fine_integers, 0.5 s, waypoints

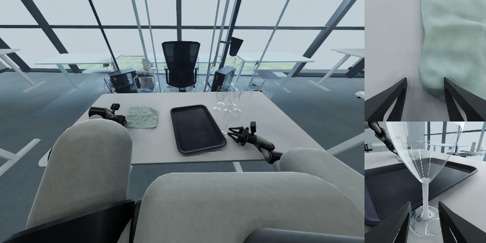R 452 -238 54, 47 88 -3, 88 -47 0, 39. L 564 482 20, 55 2 -83, 2 -100 -1, 51. Base. Camera 65 59 547, 69 -1 -72, -1 -100 0
45201,-23822,5444,-15885,-9493,-15362,3892,56439,48161,1958,-29977,-256,-9022,5099,0,0,0

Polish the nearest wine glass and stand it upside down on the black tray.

46444,-21372,5344,-15865,-9494,-15392,4004,56887,47998,957,-29989,-226,-9244,5212,0,0,0
